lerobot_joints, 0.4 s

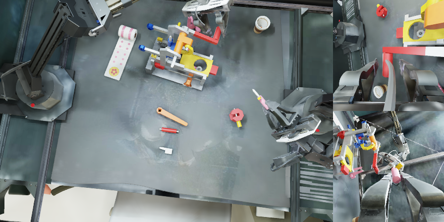R joints 71 -17 67 -81 104 61, -25 -237 242, 56 82 8, 11 -17 98, 11. L joints 34 45 -49 -40 80 -38, 203 -103 173, -42 -52 -75, 16 77 -62, 37. Camera -196 22 919, 19 1 -98, 9 -100 1
{"right_j1.pos": 70.5, "right_j2.pos": -17.2, "right_j3.pos": 66.6, "right_j4.pos": -81.0, "right_j5.pos": 104.2, "right_j6.pos": 61.4, "right_grip.pos": 19, "left_j1.pos": 33.8, "left_j2.pos": 45.1, "left_j3.pos": -48.8, "left_j4.pos": -39.6, "left_j5.pos": 80.2, "left_j6.pos": -38.1, "left_grip.pos": 63}

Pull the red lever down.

{"right_j1.pos": 70.6, "right_j2.pos": -16.8, "right_j3.pos": 66.8, "right_j4.pos": -80.9, "right_j5.pos": 104.1, "right_j6.pos": 61.3, "right_grip.pos": 0, "left_j1.pos": 36.2, "left_j2.pos": 43.0, "left_j3.pos": -50.1, "left_j4.pos": -39.9, "left_j5.pos": 83.6, "left_j6.pos": -38.3, "left_grip.pos": 63}
